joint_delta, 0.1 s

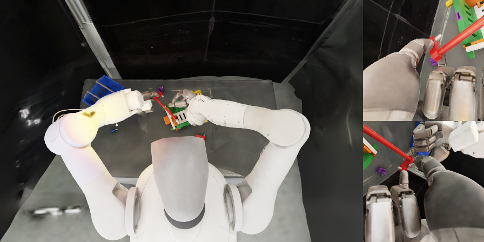R joints 133 -24 -46 109 11 -30 -25, 456 37 270, -2 74 -67, -74 44 51, 23, tips -47 -77 197, -44 -107 197, -25 -77 96, -5 -80 91, 13 -87 82. L joints 126 -28 -63 92 74 -18 -20, 527 116 193, 41 -83 -38, -22 32 -92, 15, tips -42 83 193, -42 107 193, -25 77 98, -4 79 93, 14 85 83. Camera 47 2 1210, 32 -1 -95, -3 -100 0

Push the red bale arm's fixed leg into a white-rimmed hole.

R500500500500500500500502i500500500 L374520508367423674479485
